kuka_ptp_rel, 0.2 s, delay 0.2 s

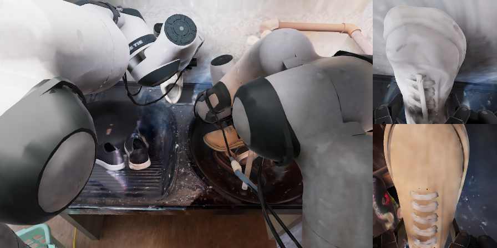R joints 26 31 -17 -116 -10 138 -101, 566 -213 -83, -7 -28 -96, 87 45 -20, 67. L joints -36 10 17 -120 40 159 -57, 661 37 154, 60 8 -79, 7 -100 -5, 73. Camera -2 7 707, 61 -2 -79, -1 -100 2

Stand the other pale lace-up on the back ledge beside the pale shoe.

R: PTP_REL {A1 0.12, A2 -0.03, A3 -0.10, A4 -0.14, A5 -0.14, A6 0.23, A7 0.24}
R: GRIP(16.2)
L: PTP_REL {A1 0.01, A2 0.06, A3 -0.08, A4 0.17, A5 -0.25, A6 -0.21, A7 0.17}
L: GRIP(88.8)
